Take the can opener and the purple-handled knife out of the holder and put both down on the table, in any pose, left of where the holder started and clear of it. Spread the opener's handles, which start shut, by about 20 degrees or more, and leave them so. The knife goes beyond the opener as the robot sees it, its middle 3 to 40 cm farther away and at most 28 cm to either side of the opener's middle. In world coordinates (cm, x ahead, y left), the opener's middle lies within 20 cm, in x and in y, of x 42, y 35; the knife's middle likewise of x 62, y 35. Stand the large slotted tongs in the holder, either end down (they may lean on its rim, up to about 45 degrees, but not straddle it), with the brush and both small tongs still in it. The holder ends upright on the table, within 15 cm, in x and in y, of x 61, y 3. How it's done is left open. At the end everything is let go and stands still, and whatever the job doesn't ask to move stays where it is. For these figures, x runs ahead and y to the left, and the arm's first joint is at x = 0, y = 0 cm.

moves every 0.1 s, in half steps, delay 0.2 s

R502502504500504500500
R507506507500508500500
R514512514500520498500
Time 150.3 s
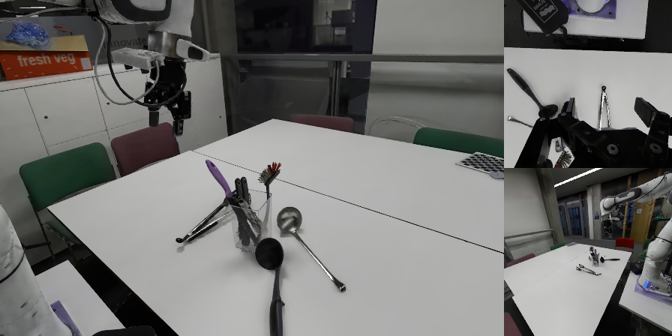C525 R447557424479597490425490565088e372486352

R521518524498528498500
R530524532498540496500
R537530540500548498500
R542530545500552498500
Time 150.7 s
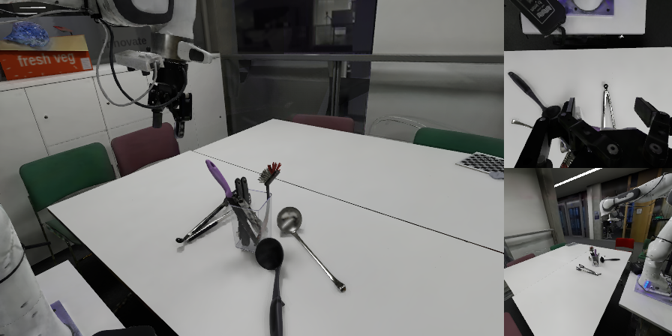C525 R449559426480597491432493573088e374486353

R544530547500554498500
R546528549498556498500
R545528551498556496500
R545526553498556496500
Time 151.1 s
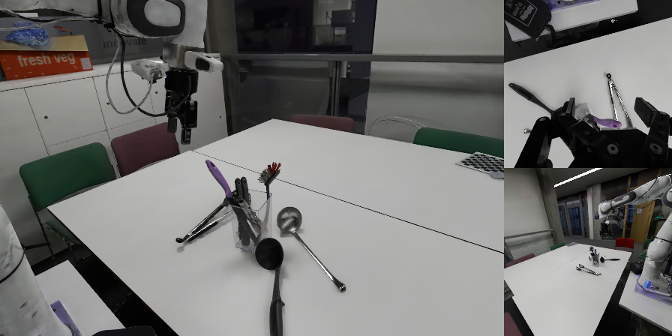C525 R454565431480598495452495588088e378485357

R545526553499556496500
R545526551500556498500
R546526549500556498500
R546528549498556498500
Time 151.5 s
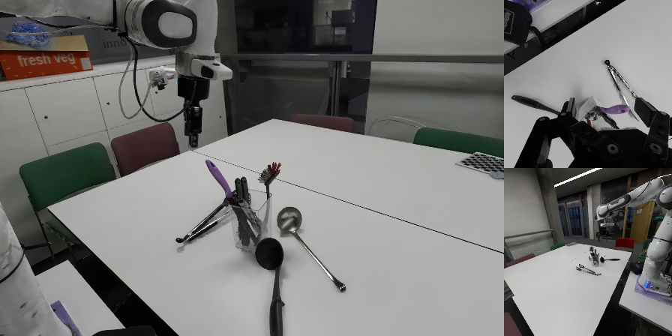C525 R460569438481598498477497597088e382485362

R547528551498556498500
R545528551500556498500
R545528551500556498500
R535518538500542498500
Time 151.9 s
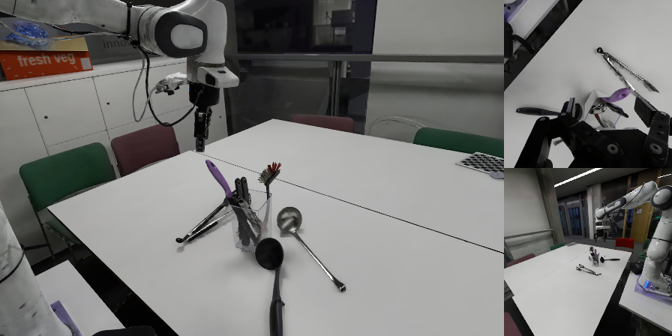C525 R466574444483599502504499600088e386486366

R533514534500538500500
R531512534500536500500
R528512533502534500500
R522508528502526500500
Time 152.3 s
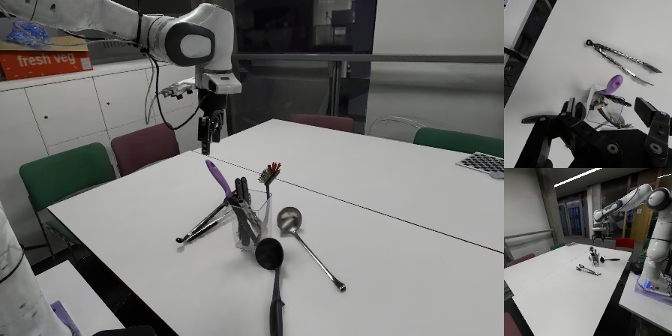C525 R470578448485599503523500597088e390487370

R519508526502524500500
R519506524502522500500
R519504522502522500500
R519506522502520500500
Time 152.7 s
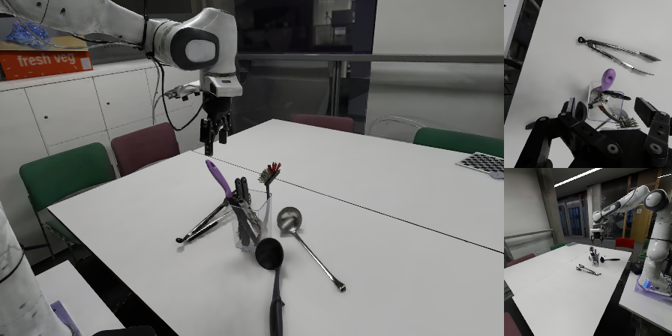C525 R473580451487599504534501594088e392488372

R514504518502516500500
R514504518502516500500
R514504518502516502500
R512500517502514502500
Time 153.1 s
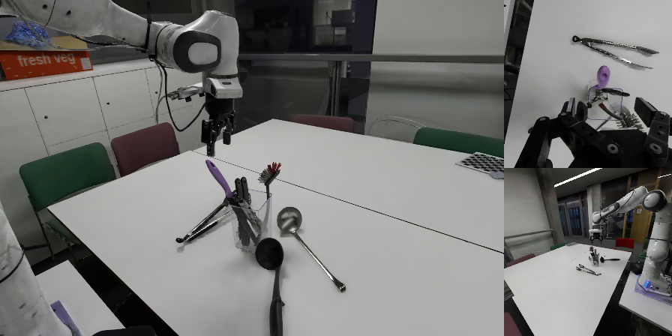C525 R474582452488599505542501591088e393488373

R512500515502510502500
R510498513502506502500
R507496511504506501500
R505496509504506501500
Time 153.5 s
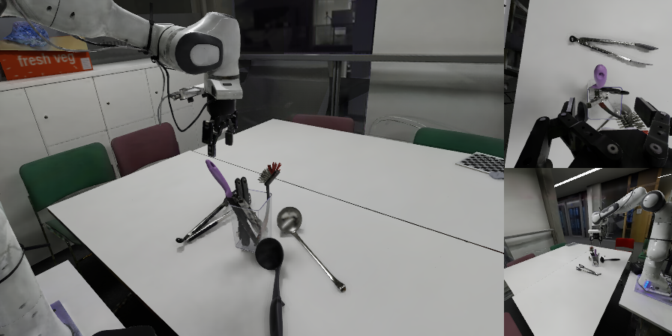C525 R475582453488599505544501590088e394488374

R505496509
R505496507
R503498506
R502500504
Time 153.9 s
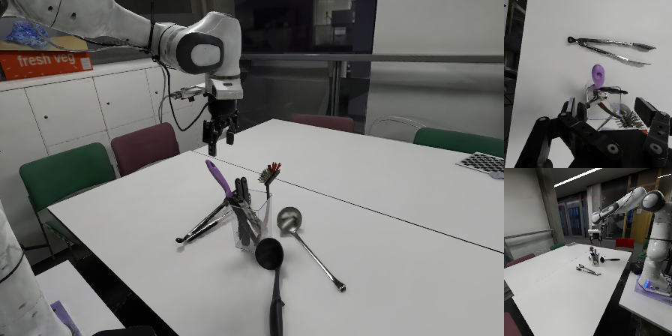C525 R476582454488599506546500589088e394489374

hold
hold
hold
hold
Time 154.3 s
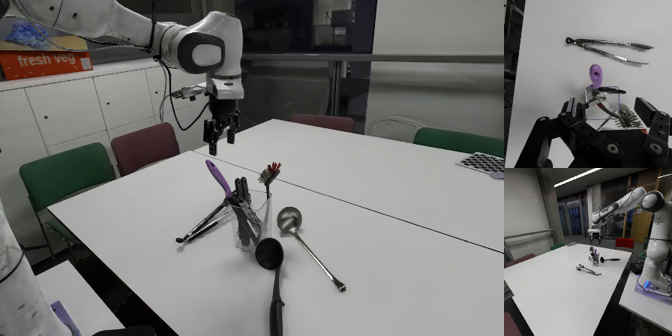C525 R476582454487599507547500588088e395489374

hold
R496508501502496502488
R494518501507494505488
R486540502516488514478
R482560500525480521487
R477578497530476527480
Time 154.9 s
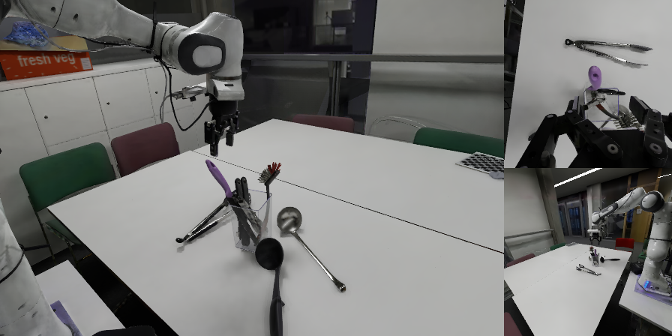C525 R475583456485598510546498589075e396489375

R477586495532476528490
R475584497527478523493
R476580501522482517500
R478560503513488508500
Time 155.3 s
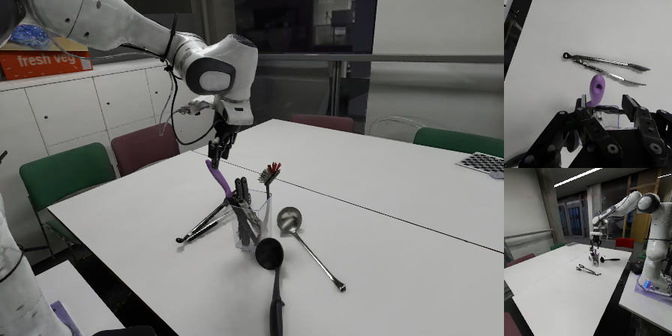C525 R472594457469592522538491592055e400491377

R480544503508492503500
R486522500504494499500
R486508498504494498500
R488502498502494498500
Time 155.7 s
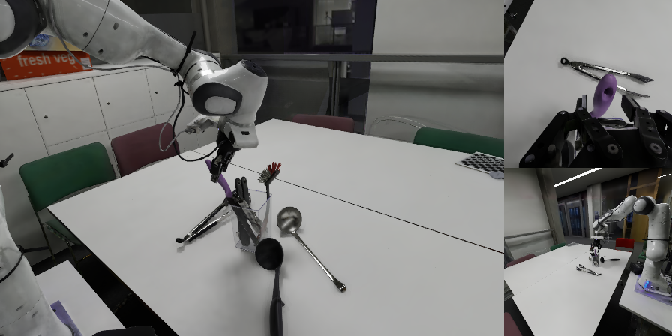C525 R470602458464590526535488593055e404492379

R487502496
R489502495502496498460
R489502495502496498460
R489502495502496498460
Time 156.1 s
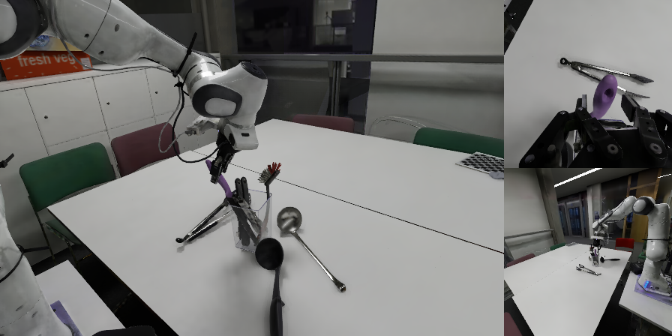C525 R470603458464589526535487593052e404493380

R491500495500498498460
R493496495500500498467
R497494494500500500473
R497494494500500500473
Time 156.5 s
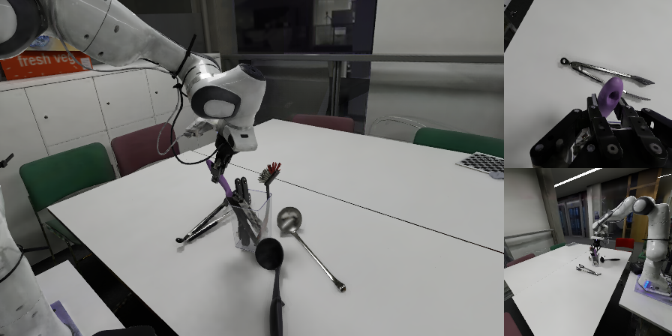C525 R469604458464590526533487593027e404492380

R497494494500500500473
R498496496
R499498496
hold
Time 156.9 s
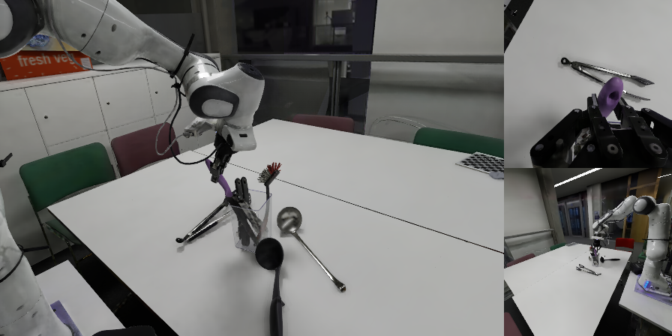C525 R469603458464590526533486593027e403492379

hold
R498490500
R494480503
R483452508
R473426513
R458398519
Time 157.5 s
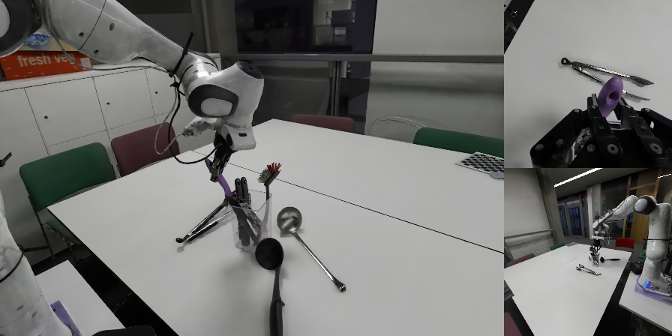C525 R468601457464590526533486593027e401491378

R451380524
R447370527
R447368527
R447370527
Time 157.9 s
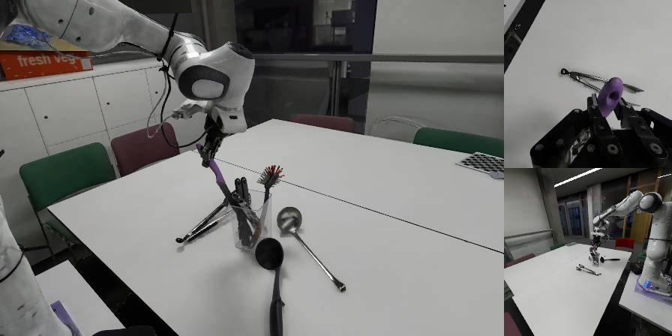C525 R460584461463589528533484593027e394488373

R449374525494500499490
R454384522492500499490
R460392521492500497490
R472418516492500497490
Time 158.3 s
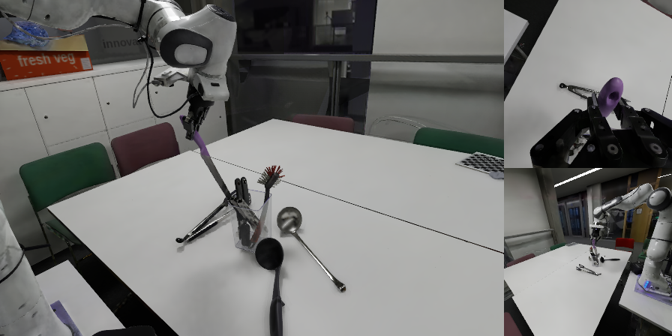C525 R452566465463588529533483593027e387486368

R483440512490500497490
R495468507490500497490
R504486503490500497490
R510498503490500497490
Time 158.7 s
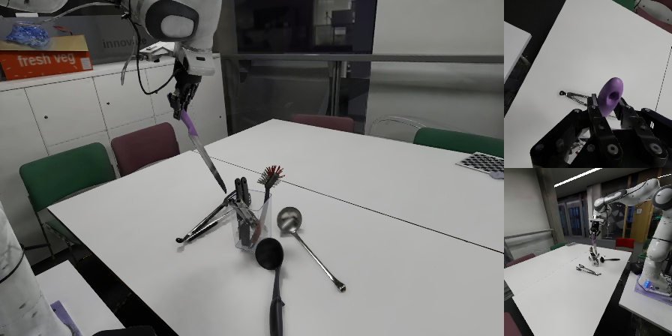C525 R446555467463588529533483593027e384486366

R510500503492500497490
R510500503492500499490
R510500503492500499490
R510500503492500499490
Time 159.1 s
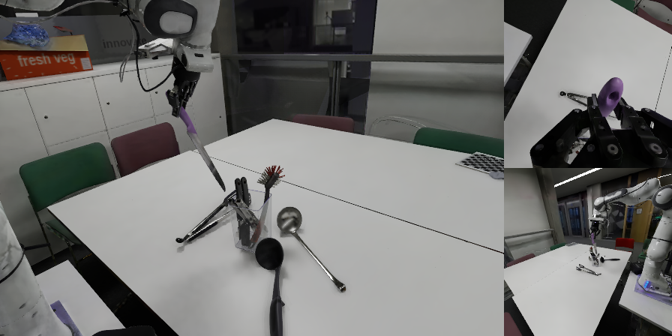C525 R446554467463589529533484593027e384486366

R511502505
R511504505
R508504503
R506502499
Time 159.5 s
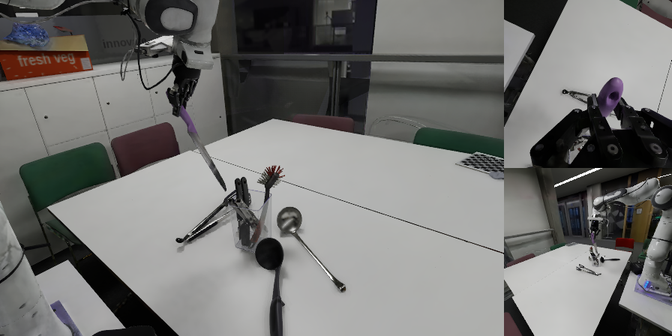C525 R447554467464590526533486594027e385486367

hold
hold
R496498499
R496498499
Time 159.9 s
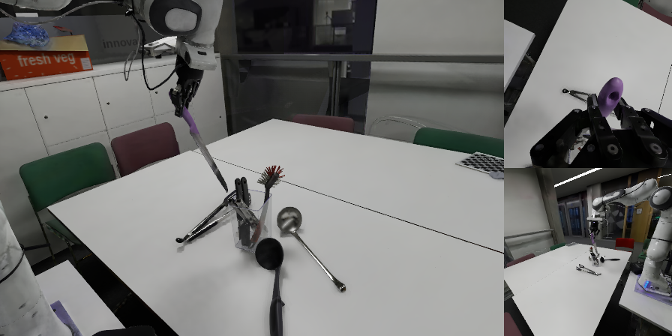C525 R448555468464590525533487593027e386486368

R496498499
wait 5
R486500500501498496490
R472502504501496494490
R447510511500492486490
R426518517499488478490
R434518516499490480490
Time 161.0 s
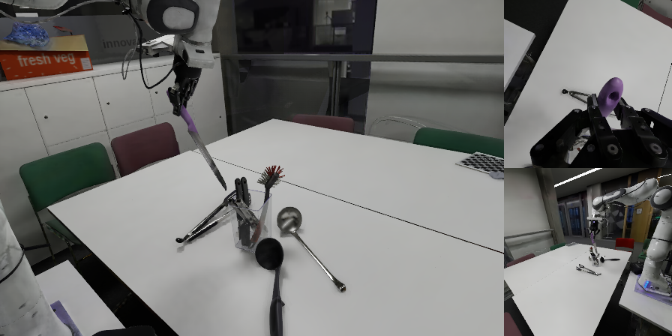C525 R445554468464590524531487594027e384486367

R428524521499490476490
R430528523501490474490
R425534530500488472490
R444530521501492478490
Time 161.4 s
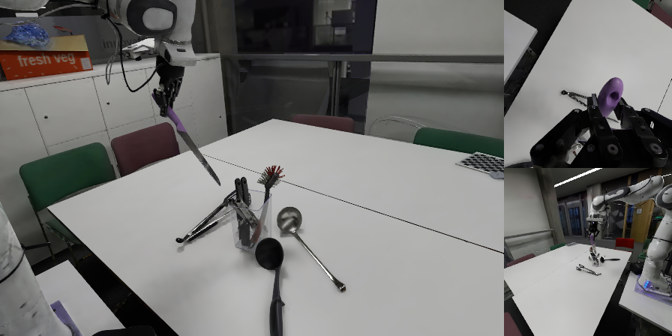C525 R434556472472594521522485596027e378485364

R447534527501492478490
R452540532501492476490
R445548541503488473490
R454540534501492480490
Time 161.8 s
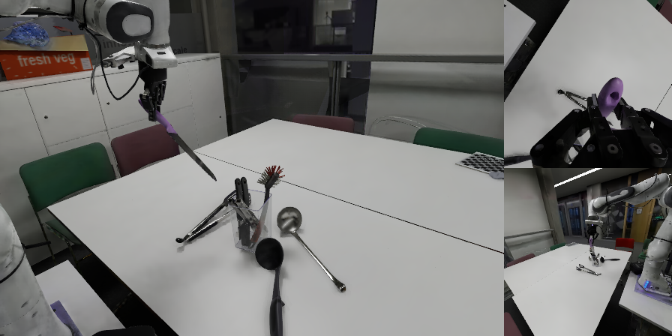C525 R425560476481596518513484598027e374485362

R456544538501490478490
R463548541501490476490
R460556551503488473490
R467548544504490481490
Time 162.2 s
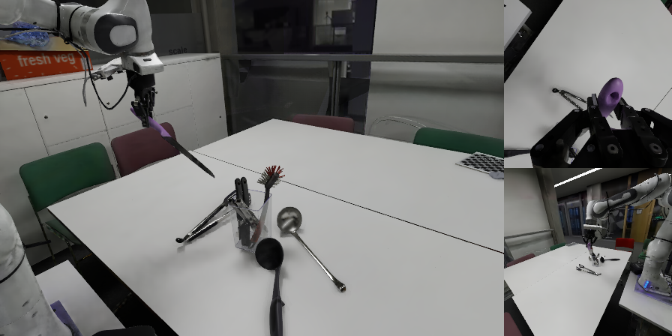C525 R416567482492598517504484599027e372486363

R468556550502490482490
R475562556501490480490
R472572564501488478490
R475560556502490484490
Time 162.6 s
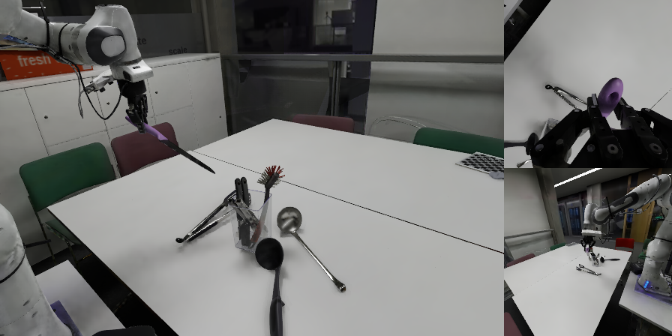C525 R412573487501599516497484599027e372486365

R475566558502490484490
R479570561502488484490
R478578565501486480490
R479564555502490486490
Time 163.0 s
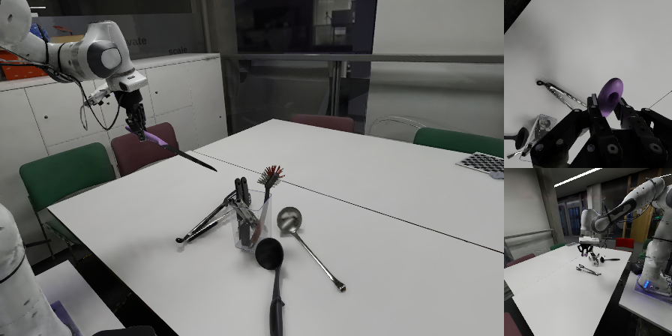C525 R408581494510598515489486598027e375486371

R477568557502490488490
R481572561502488486490
R480580569504486483490
R479566561503490490490
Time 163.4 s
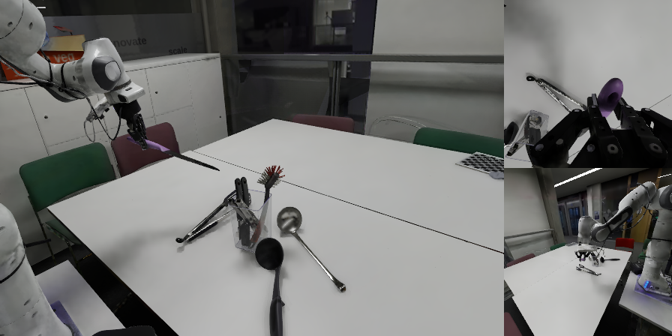C525 R406591499519597515482488598027e379488378

R480572563503490490490
R484576565502488488490
R484586568502486484490
R483574557503488490490
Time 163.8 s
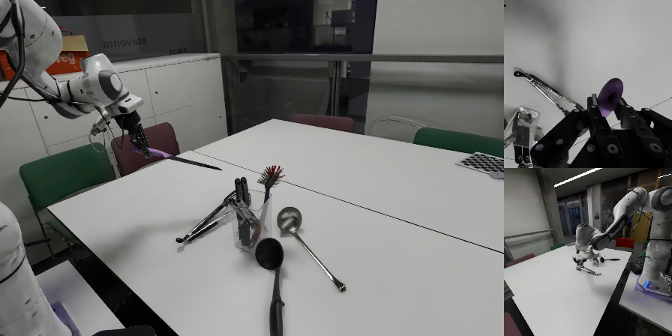C525 R405602506528595516475491596027e384491388

R485580556503488490490
R489584556502488488490
R491594558502486486490
R486580550501490490490
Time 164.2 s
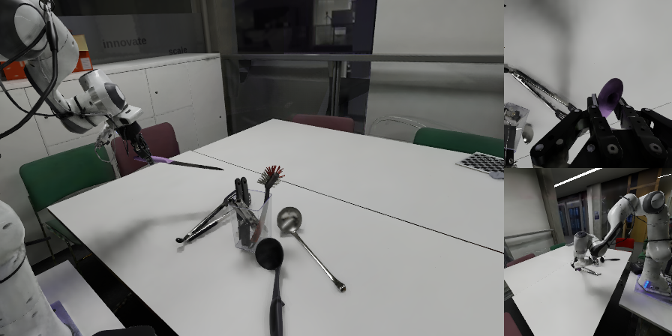C525 R404610510534592517469493595027e388495395

R488586548501488490490
R490590548502488488490
R492600547502486484490
R489584540501488490490
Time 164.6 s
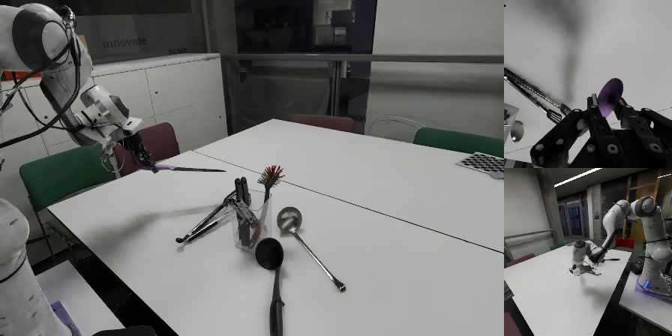C525 R405622515541589519463497593027e390501405

R489590542501488490490
R491592543501488490490
R494602545502488488490
R491586537501490492490
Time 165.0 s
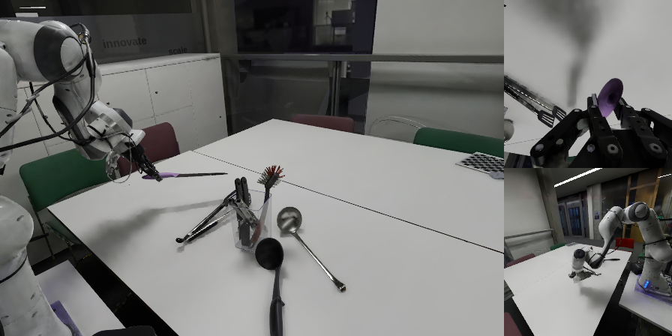C525 R405632519546587520460500591027e391507412

R488586536501492494490
R488580536501492496490
R490574534501492496490
R488570530501492496490
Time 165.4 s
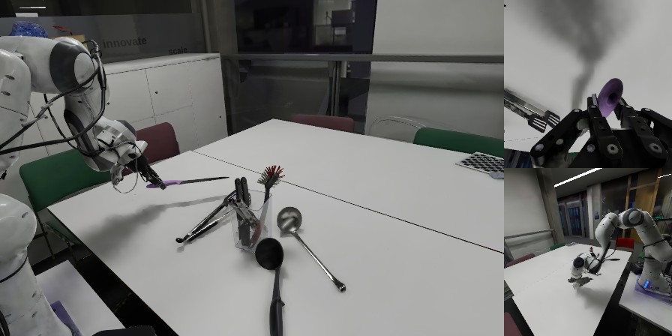C525 R406642522549584521457502590027e391514419

R487556524502494498490
R487550522
R486544518
R486542516
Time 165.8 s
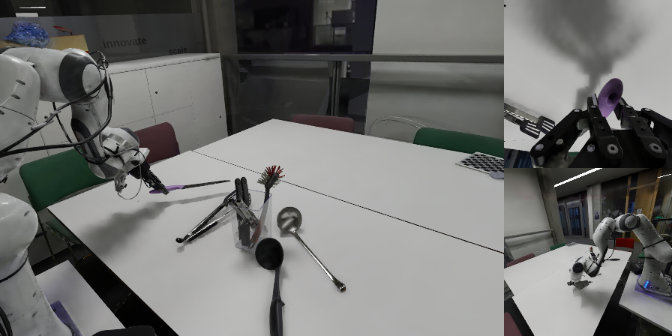C525 R406649525550584522456503590027e391519423

R486542514
R486542514
R486540514
R485538512
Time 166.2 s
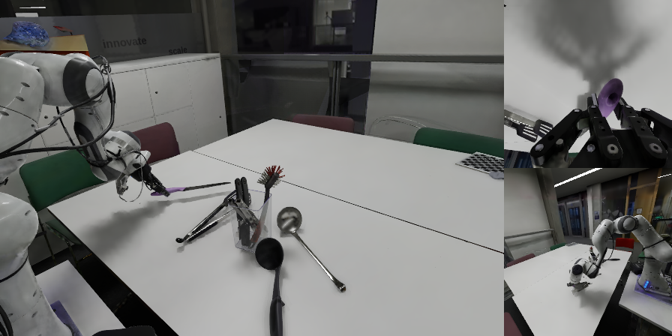C525 R406652526551583522456503590027e391521425

R485538510
R485534508
R485530506
R485526506
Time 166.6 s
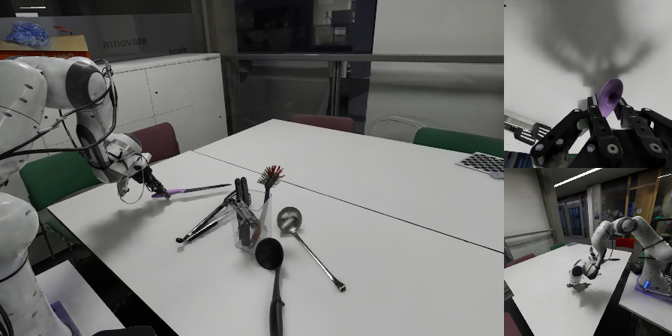C525 R406654526551583522456503590027e391523426

R485522506
R485522506
R485522506
R486520504
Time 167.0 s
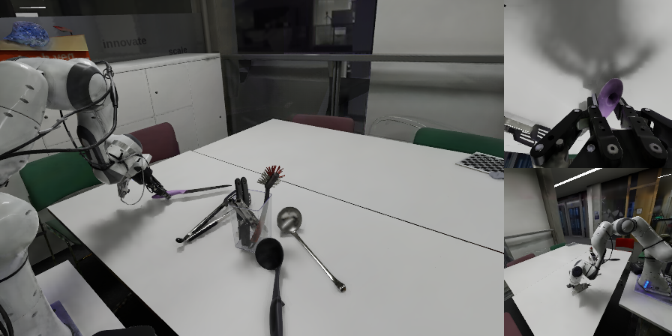C525 R406655527550583522456502590027e391524427

R490514503
R496506502
hold
R502496502
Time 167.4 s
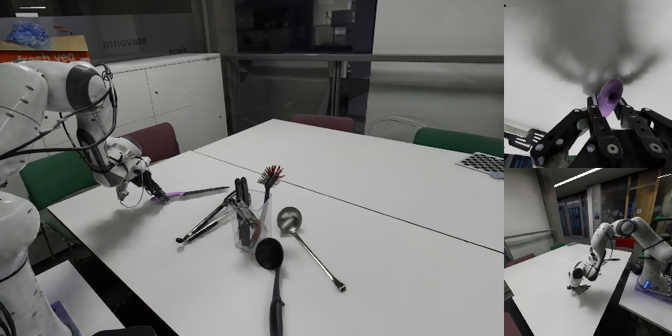C525 R404658527550583523454502589027e389525427

R502496500
hold
hold
hold
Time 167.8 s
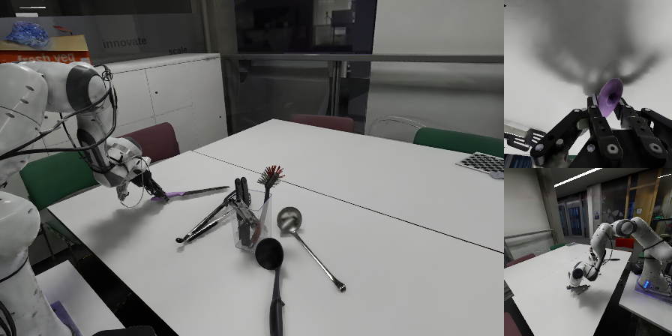C525 R404658527550583524454502589027e389525428

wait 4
R499498496498500500526
R499498496498500500526
R499498496498500500525
R499498496498500500517
R499498496498500500509
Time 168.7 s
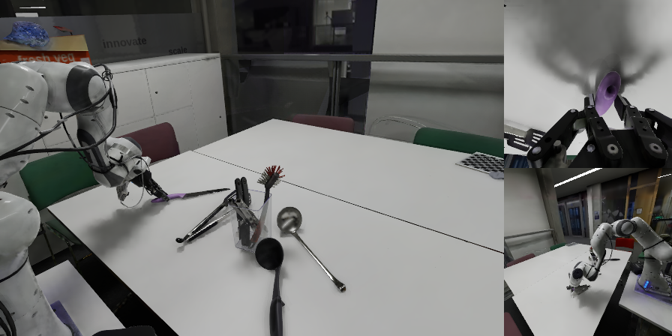C525 R404658527550583524454502589044e389525428

hold
hold
hold
hold
hold
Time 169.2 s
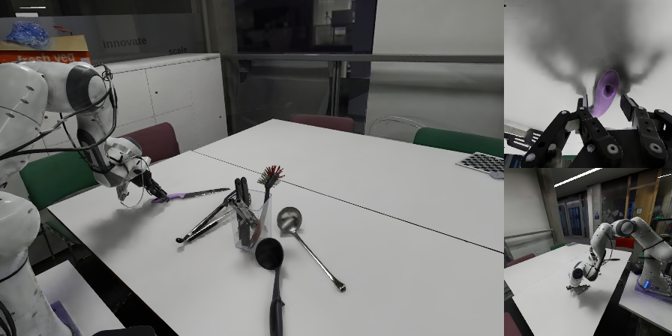C525 R404658527550583524454502589053e389525428

hold
hold
R497490494
R493482493
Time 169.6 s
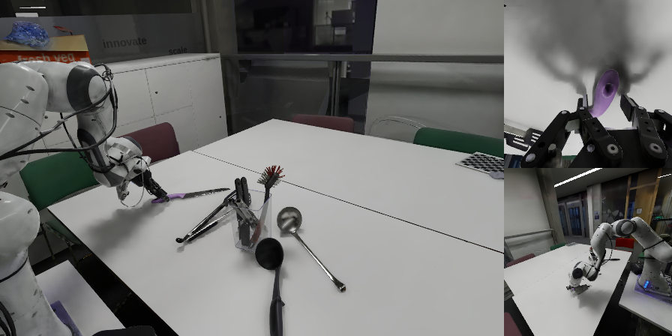C525 R404657528550583524454502589053e390525427

R491456489498500500492
R490432485496498501492
R499402478494494501495
R508378469490492503500
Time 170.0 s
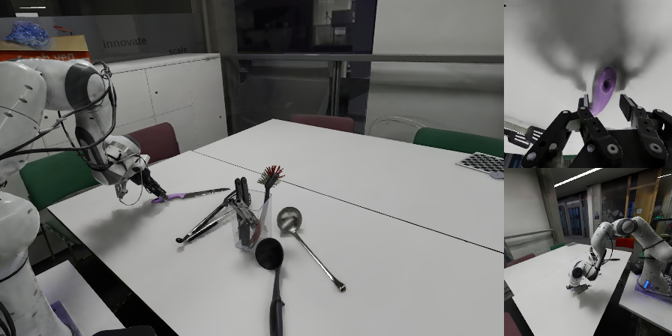C525 R403653527549584523454503589044e389521425

R527368456488490503500
R541364444486490504500
R556374430484490502500
R565382421484488502500
